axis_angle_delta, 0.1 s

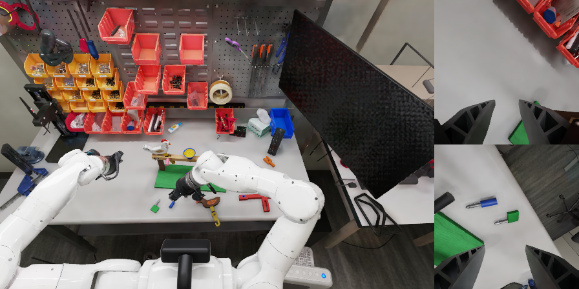R 356 104 149, 3 56 -83, -82 48 30, 44. L 462 356 201, 58 2 -81, 60 -69 41, 25. Camera -81 -61 1046, 62 -2 -78, 0 -100 3

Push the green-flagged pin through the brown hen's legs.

right position: -0.5 2.4 -1.9; rotation: -0.92 -0.37 0.10 5.5; gripper: 4.5
left position: -0.2 0.3 0.0; rotation: 0.28 0.46 0.84 0.4; gripper: 2.5
